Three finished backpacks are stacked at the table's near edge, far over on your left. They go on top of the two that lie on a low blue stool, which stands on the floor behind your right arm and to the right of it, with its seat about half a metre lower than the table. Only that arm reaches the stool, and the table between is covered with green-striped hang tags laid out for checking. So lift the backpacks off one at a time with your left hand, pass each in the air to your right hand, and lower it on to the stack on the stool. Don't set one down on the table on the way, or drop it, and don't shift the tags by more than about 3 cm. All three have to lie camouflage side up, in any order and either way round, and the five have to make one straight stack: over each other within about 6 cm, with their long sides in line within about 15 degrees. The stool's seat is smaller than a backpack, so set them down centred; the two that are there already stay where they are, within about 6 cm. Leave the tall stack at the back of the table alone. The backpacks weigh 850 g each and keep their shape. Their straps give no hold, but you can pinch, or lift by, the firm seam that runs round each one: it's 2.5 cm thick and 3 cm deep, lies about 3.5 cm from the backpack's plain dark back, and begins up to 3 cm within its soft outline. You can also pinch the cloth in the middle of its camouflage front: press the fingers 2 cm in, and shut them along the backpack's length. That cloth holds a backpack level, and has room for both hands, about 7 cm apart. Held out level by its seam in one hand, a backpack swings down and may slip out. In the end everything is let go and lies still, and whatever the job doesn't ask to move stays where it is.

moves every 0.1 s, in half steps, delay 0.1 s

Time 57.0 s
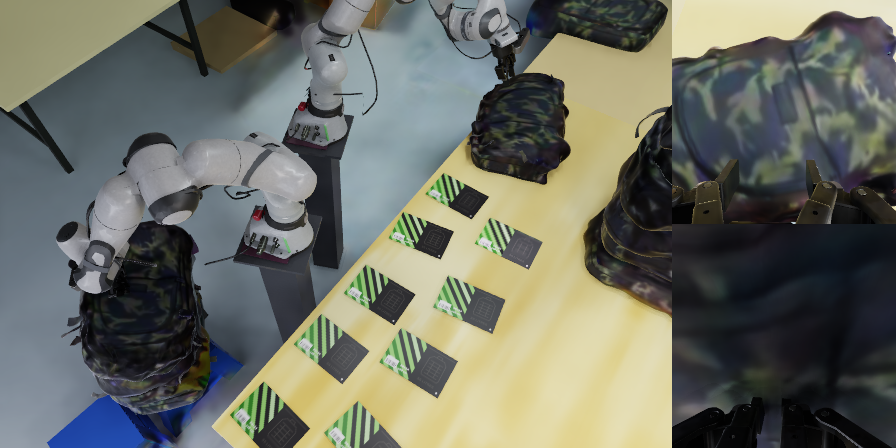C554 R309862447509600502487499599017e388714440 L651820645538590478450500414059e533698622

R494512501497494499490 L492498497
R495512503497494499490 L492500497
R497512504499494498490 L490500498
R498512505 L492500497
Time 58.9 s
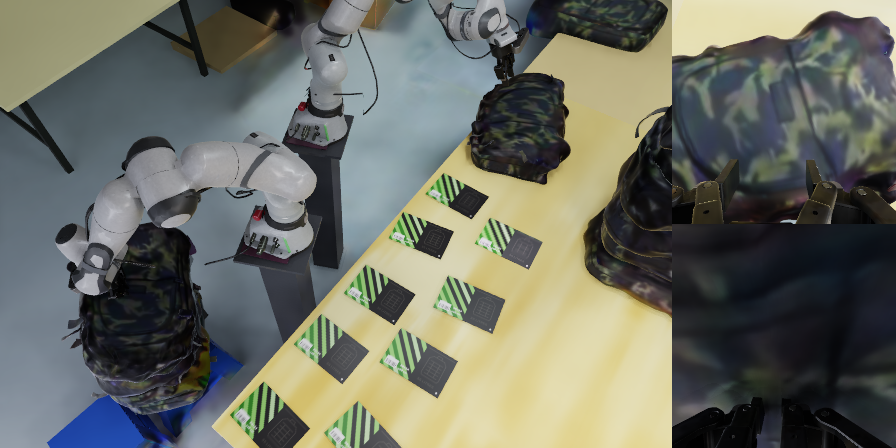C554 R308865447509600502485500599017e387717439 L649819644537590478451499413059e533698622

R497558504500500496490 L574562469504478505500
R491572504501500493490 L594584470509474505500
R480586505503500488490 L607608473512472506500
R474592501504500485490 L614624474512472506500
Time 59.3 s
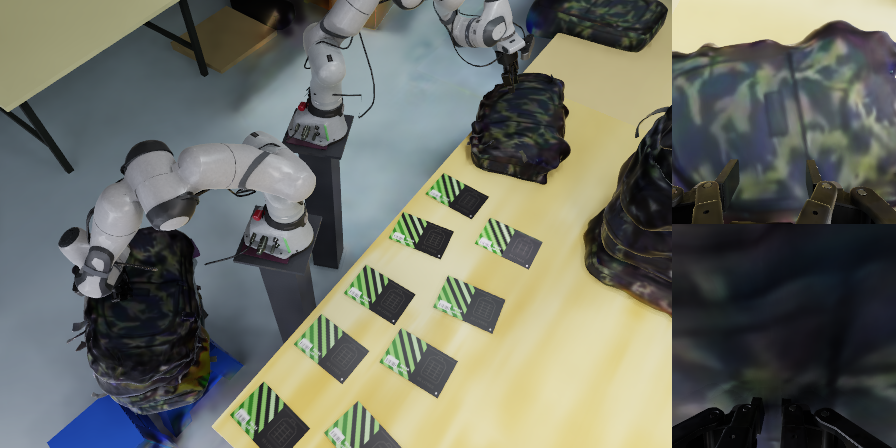C554 R310871447512599501485501599017e384721440 L655824637536591480460495408059e538702619

R467596500505500478490 L605628483512476503500
R460598499507500474490 L596626491512480501500
R456592501510500471490 L577612503511486499500
R453590503513502467490 L562596512511492499500
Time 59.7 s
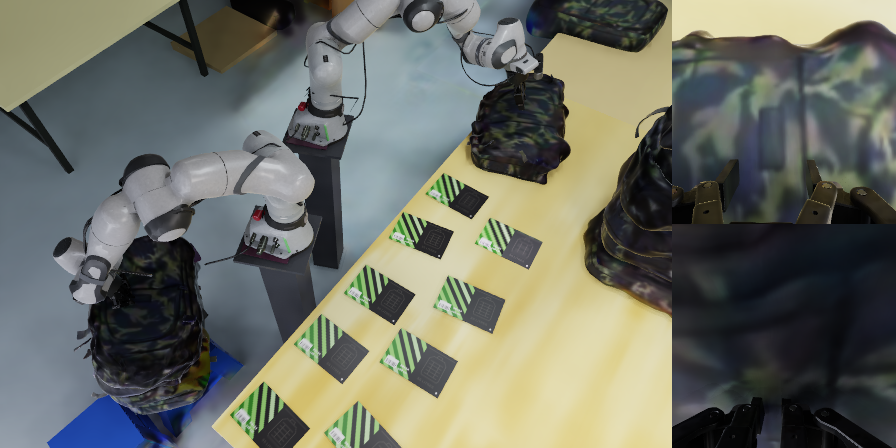C554 R307882446523597501484503599017e378735442 L665840631535593485472495404059e548716613

R457578503512502470490 L546574518512496497500
R460570504514502473490 L537558517511498495500
R469558504513500480490 L531548514509500496500
R478548504512500483490 L526544512509502496500
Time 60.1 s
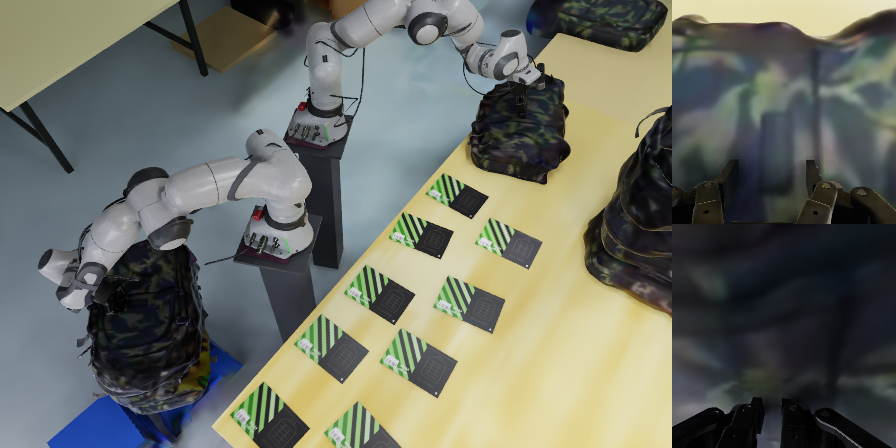C554 R302890446537593502484504599017e372753448 L669850631534593487475496403059e552726613

R488538503511500490490 L523548511509502496500
R496528502510502493490 L520552510509502496500
R499522503510502497533 L520556510509502496500
R502518504510502497533 L520556510509502496500
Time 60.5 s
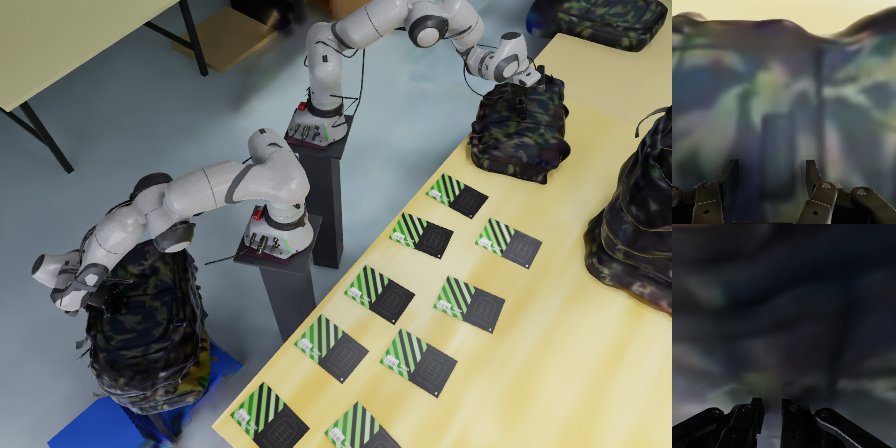C554 R300893446542591503484504599017e371764453 L670852631535593487475496403059e552728613

R504518505510502497533 L520556510507502497500
R506526504509504500523 L519556511507502497500
R511530504509504500514e500512504 L519558511507502497500
R514526506509504500505 L518558509507502497500
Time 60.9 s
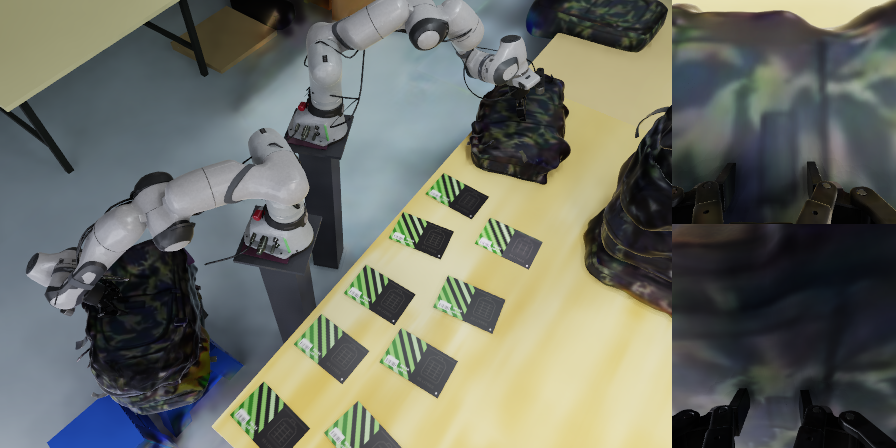C554 R298889445543590504484504599047e370764455 L670855631534593487475496403059e553731613

R516512506509504500500 L518560509509502496500
R516500506507504501500 L518560509509502496500
R521480506507504501500 L518560509509502496460
R522464505508504503500 L518560509507502497460
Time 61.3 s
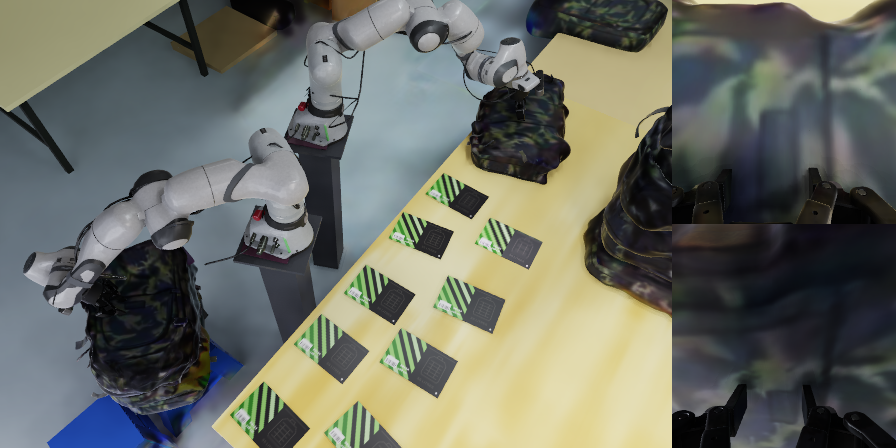C554 R297887445542590504483504599050e370761455 L670857632534593488475496403058e554732613

R528444502508502503500 L517560507507502497460
R534428501508500503500 L513562498505502497460
R543412501509498505500 L511564490505504497462
R546400504508496507500 L508566480504504500472
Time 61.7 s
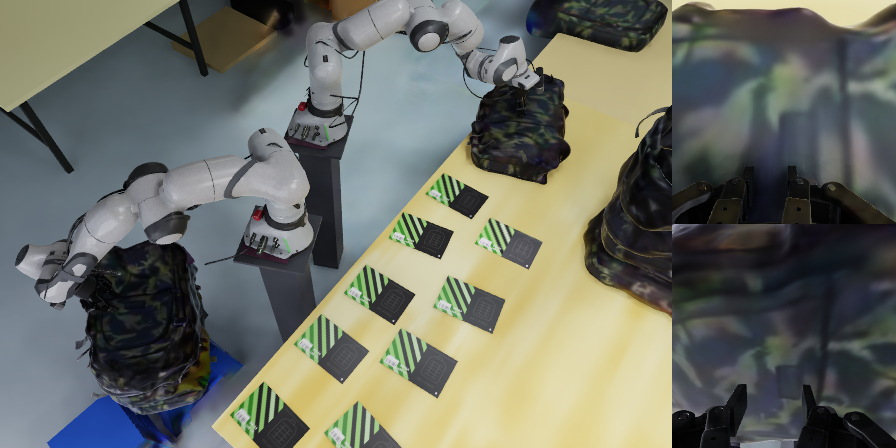C554 R296876444541591503485504599050e371750452 L671856635536593490477498403023e554733614

R553396503506494508500 L506566475503504501481
R559394503507494510500 L505566473503506501482
R565396502506494513500 L505564473503506501482
R569398500505494515500 L505564473503506501482
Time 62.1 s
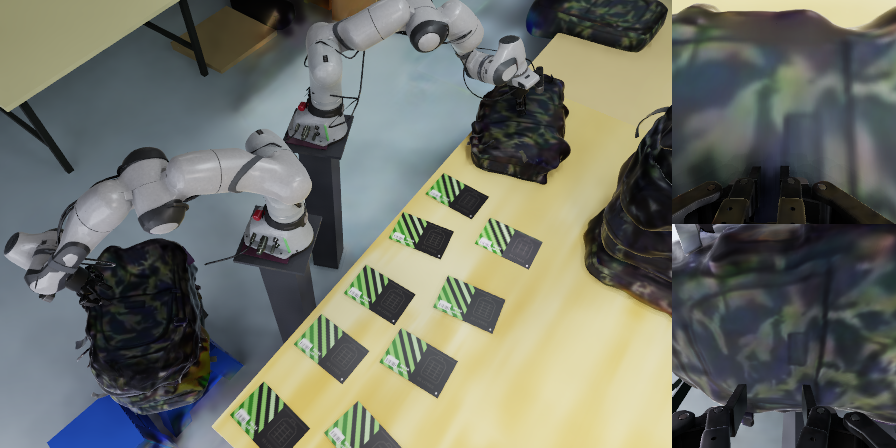C554 R297857441536593503484503599050e376732447 L672856636537593490477499403017e554733614

R572400496503492516500 L506550475503506501490
R575400495502492519500 L506534475503506501490
R574406493503490521500 L505516473503506501490
R573412491502490521500 L505496473503506501490
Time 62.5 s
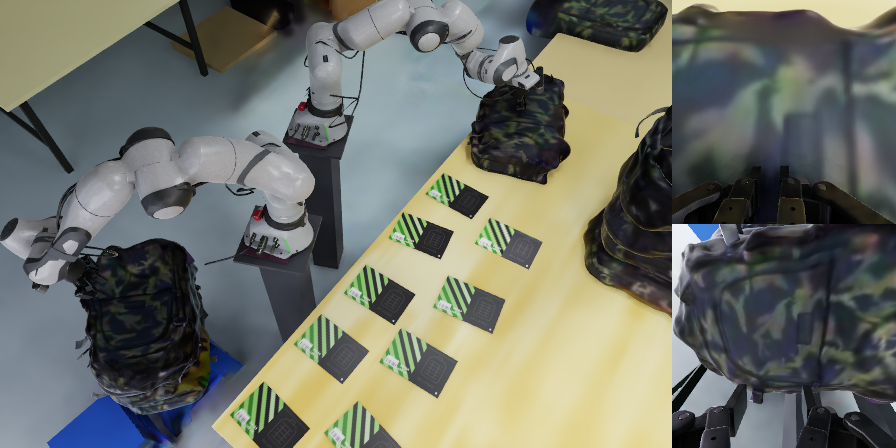C554 R302839438527596503481503598050e386713445 L672856636537593490477499403017e554733614

R572424492502490521500 L503476474503506501490
R567436492502492519500 L503454474503506501490
R561452497502494517500 L504432476
R553464499503494516500 L505412482
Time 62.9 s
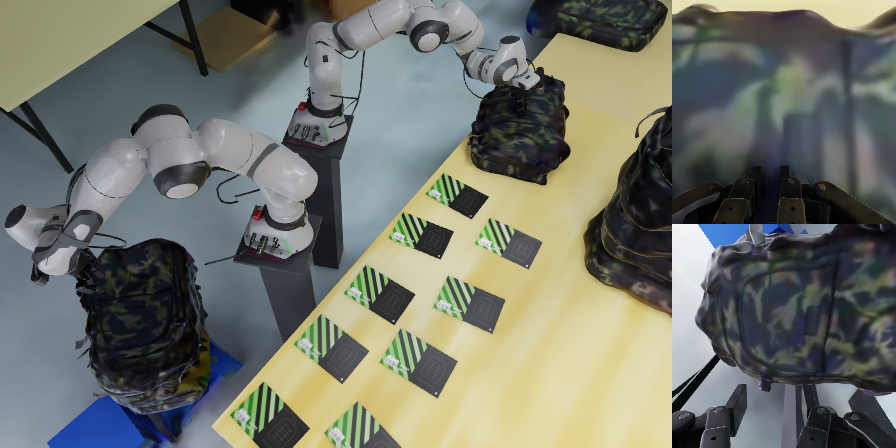C554 R308825434518598501477503597050e398697446 L672856634536593489476498403017e553732614

R543478501504496513500 L505398491
R535488503505498511500 L502394499
R526500507506500508500 L499406503
R518508509508502507500 L497418504506500499490
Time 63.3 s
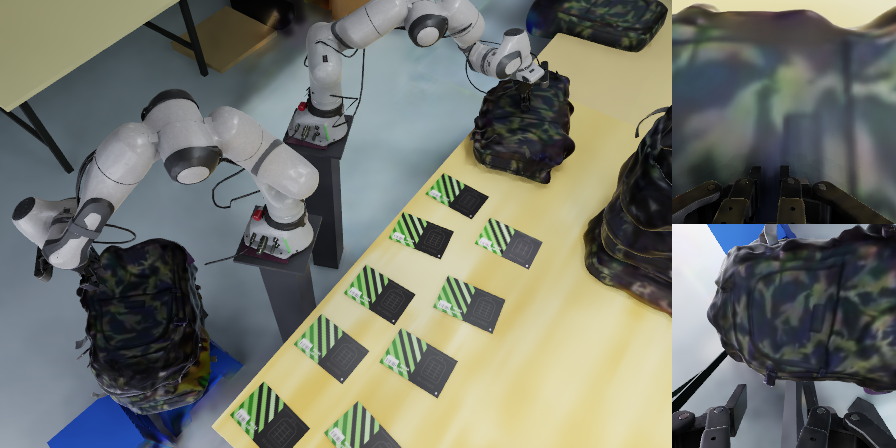C554 R312819432513599500474504596050e405690449 L673846632536593488475497403017e552727613

R512514512508502507500 L496440502506500499490
R510516511509502505500 L496456502506500499490
R509516509509502505500 L498468501506502499490
R507516510509502505500 L501472502506502499490
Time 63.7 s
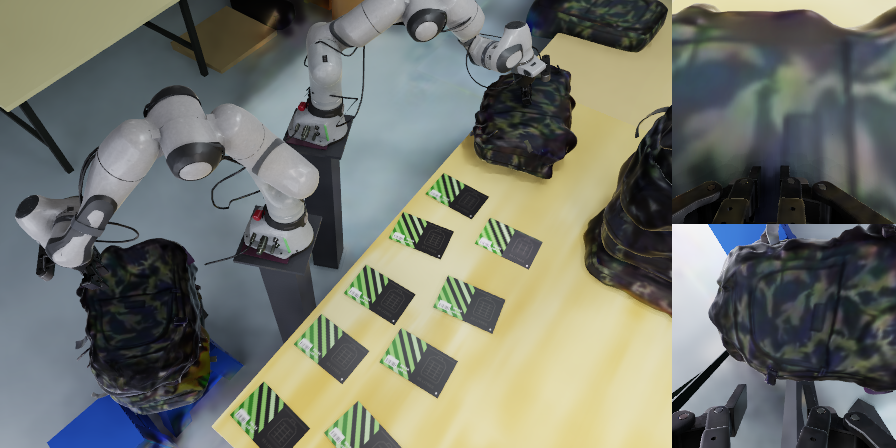C554 R314818432512599499473504596050e406689450 L672841632536593488475497403017e550722613

R507514505506502504500 L504470503506502499490
R504508505 L508468503506502499490
R502504504 L507468501
L504476500
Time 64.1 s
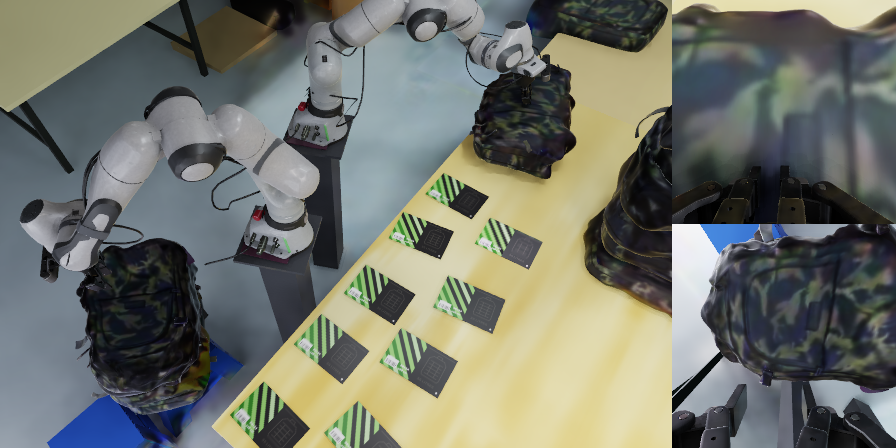C554 R315820433510599502474500597050e407689449 L672840633535593489475499403017e550722612

R496498502 L502488499
hold
L496508502
L498508501
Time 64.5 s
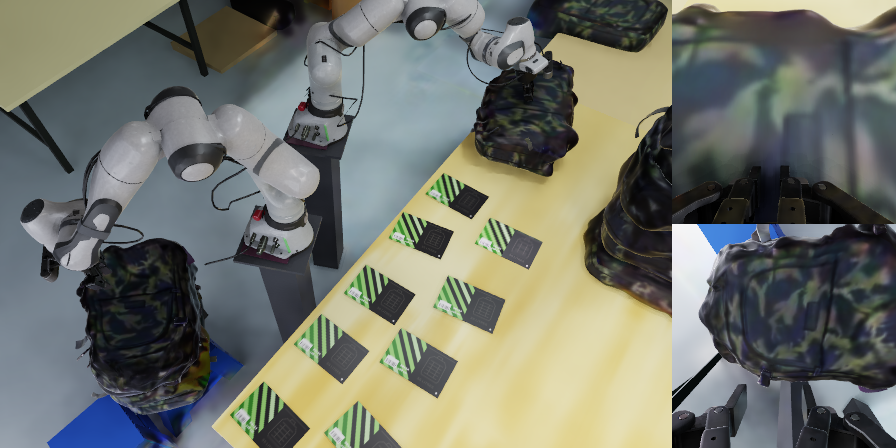C554 R314820434510599503474500597050e407689449 L672836633536593490474500403017e549720611

L501506502
L504502500
L507500501
L507500501
R510498488 L502492495
R522496481501496497500 L499484489501502497490
R542490464501494497500 L493466477501504497490
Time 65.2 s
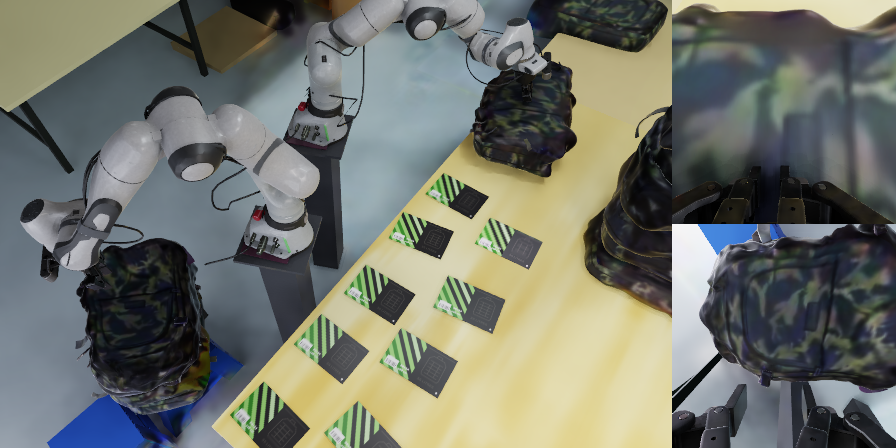C554 R315820433510599503474500597050e407689449 L671837632535593490474499403017e549719611

R563488452502490495500 L484450463501506497490
R590482434501488493500 L470430448499510498490
R612478424502484490500 L457414434499512498490
R636470410502482490500 L442398417500516500490
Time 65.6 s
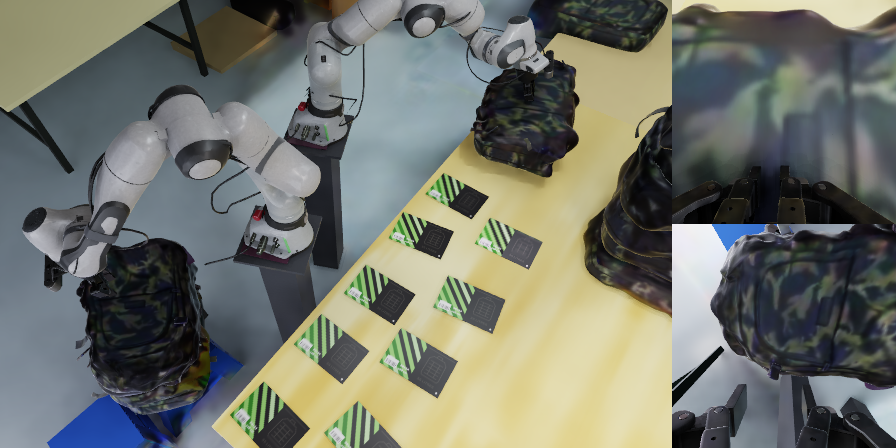C554 R321819426511599504469499595050e411687449 L671832628536593490472500404017e547715609

R652466402504478489500 L430388401500518500490
R666460397503476488500 L414380382498524501490
R674458396503476488500 L402374367498526501490
R677454401503476488500 L392378355499530503490
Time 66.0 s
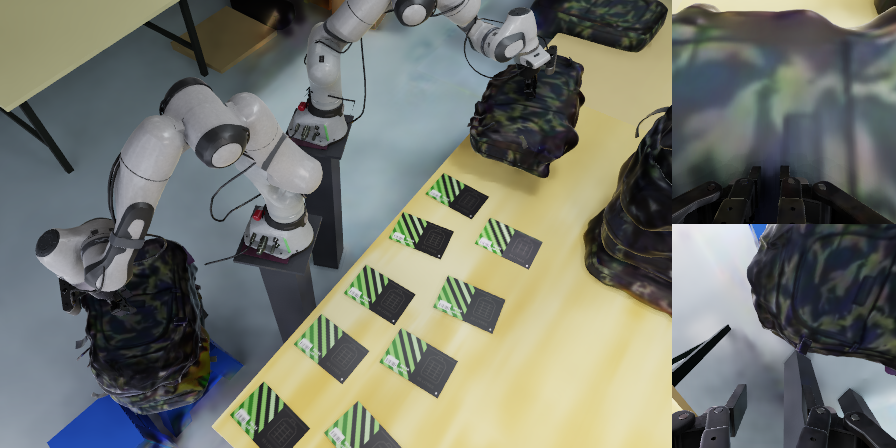C554 R342814409514599508458499591050e420682451 L665817614535593487464501407017e539702605

R676454408504476489500 L387384348499532503490
R676452415504476489500 L384398343498532501490
R675452417506476490500 L383408341498534501490
R676450424506476490500 L383424341498534501490
